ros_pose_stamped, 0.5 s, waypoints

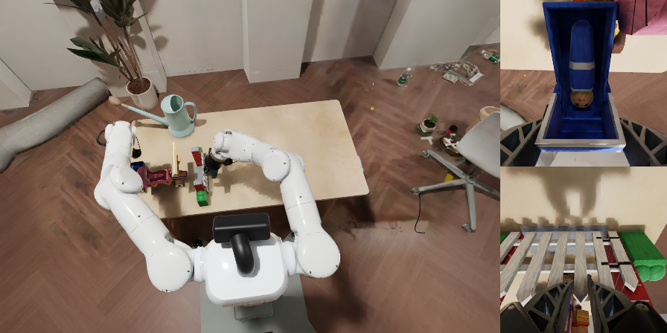R 465 175 127, -4 49 -87, -100 -8 0, 14. L 500 553 177, -4 42 -91, -100 -9 0, 61. Camera -138 -21 1304, 46 -1 -89, -6 -100 -2
right_pose: {position: {x: 0.4651, y: 0.1750, z: 0.1268}, orientation: {x: -0.711, y: 0.655, z: 0.190, w: 0.173}}
right_gripper: {position: 0.0139}
left_pose: {position: {x: 0.5001, y: 0.5534, z: 0.1774}, orientation: {x: -0.720, y: 0.660, z: 0.160, w: 0.145}}
left_gripper: {position: 0.0608}

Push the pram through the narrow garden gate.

right_pose: {position: {x: 0.4657, y: 0.1755, z: 0.1292}, orientation: {x: -0.711, y: 0.655, z: 0.190, w: 0.173}}
right_gripper: {position: 0.0289}
left_pose: {position: {x: 0.5002, y: 0.5532, z: 0.1775}, orientation: {x: -0.720, y: 0.659, z: 0.161, w: 0.144}}
left_gripper: {position: 0.0197}
